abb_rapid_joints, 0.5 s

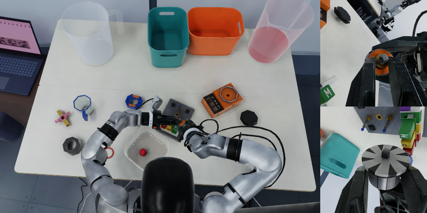R joints -114 -70 96 -37 -63 -38 45, 291 -65 150, 67 22 -71, -64 65 -40, 32. L joints -64 40 -46 20 -95 43 -39, 302 -40 159, 3 -100 -8, -62 -8 78, 13. Camera -16 21 990, 41 1 -91, 5 -100 1
T_ROB_R: MoveAbsJ [-113.5,-69.6,95.7,-37.5,-63.3,-37.8,45.0], vmax, fine, tool0;
T_ROB_R: g_MoveTo 31.8;
T_ROB_L: MoveAbsJ [-63.6,40.4,-46.1,19.9,-95.5,42.6,-39.2], vmax, fine, tool0;
T_ROB_L: g_MoveTo 12.8;

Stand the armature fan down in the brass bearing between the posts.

T_ROB_R: MoveAbsJ [-113.5,-69.6,95.7,-37.5,-63.3,-37.7,45.0], vmax, fine, tool0;
T_ROB_R: g_MoveTo 42.3;
T_ROB_L: MoveAbsJ [-63.5,40.4,-46.1,19.7,-95.3,42.3,-39.4], vmax, fine, tool0;
T_ROB_L: g_MoveTo 0.0;
